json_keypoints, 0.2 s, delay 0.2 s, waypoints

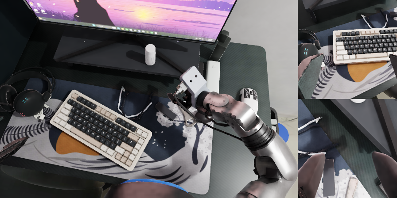R 349 -52 122, 52 63 -57, 77 -64 -1, 59. L 163 338 225, 71 -42 -57, -49 -87 3, 82. Camera 90 11 670, 37 3 -93, 8 -100 0
{"right": {"points": [286.0, -127.6, 190.9, 318.6, -26.6, 122.5, 379.0, -77.3, 121.9]}, "left": {"points": [78.5, 388.8, 293.2, 138.4, 294.1, 226.6, 188.6, 382.6, 223.6]}}

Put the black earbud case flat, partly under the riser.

{"right": {"points": [282.2, -154.6, 185.5, 302.5, -50.3, 116.9, 369.0, -94.4, 116.0]}}
